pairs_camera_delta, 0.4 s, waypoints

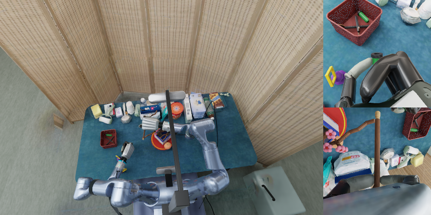R -108 113 1128, -35 18 92, -94 -4 -35, 7, tips -7 96 109, -23 112 142, -32 80 99, -43 85 79, -59 88 69. L -277 285 1279, -39 -9 92, 73 -63 25, 16, tips 12 96 115, 34 118 142, 27 81 76, 46 85 70, 60 86 57. Camera 1324, -2 -54 -84

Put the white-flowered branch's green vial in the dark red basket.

R: position x=+100 y=-4 z=-4 rotation rx=+7.8 ry=+1.5 rz=+1.9 grip=-7 thumb thumb_x=+0 thumb_y=+0 thumb_z=+0 little little_x=+0 little_y=+0 little_z=+0 | L: position x=-93 y=-49 z=+27 rotation rx=-1.3 ry=+3.5 rz=-26.5 grip=-16 index index_x=+0 index_y=+0 index_z=+0 little little_x=+0 little_y=+0 little_z=+0
